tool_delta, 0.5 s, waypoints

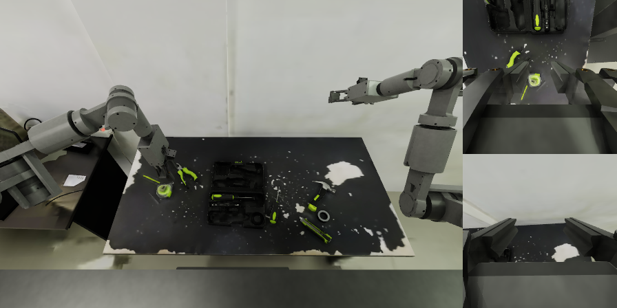R 394 525 620, -4 75 66, 100 7 -3, 73. L -220 690 424, 14 99 -1, -7 0 -100, 36. Base. Camera 919, 0 81 59, 100 0 0

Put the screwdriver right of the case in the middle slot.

R276388586495460519500 L500500500500500500501 B500500500
